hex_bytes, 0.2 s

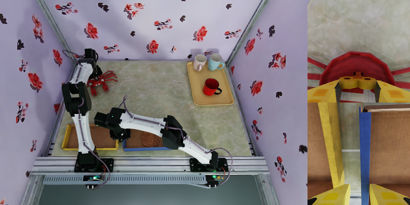R -156 876 302, -2 100 -1, 100 2 3, 21. L -385 871 728, -25 87 43, 87 1 50, 36. Camera 949, 1 86 51, 100 -1 0

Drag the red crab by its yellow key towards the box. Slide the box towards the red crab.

80793D79680C8027FDC36800800800800800800B14
